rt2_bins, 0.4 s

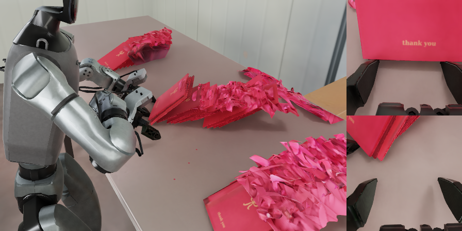R 212 28 22, 60 36 -71, 53 -85 2, 82. L 235 175 9, 80 -24 -55, -28 -96 0, 82. Camera 170 -725 522, 13 85 -52, 99 -15 0

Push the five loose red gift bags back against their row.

0 128 128 128 128 128 128 0 128 128 128 128 128 128 0
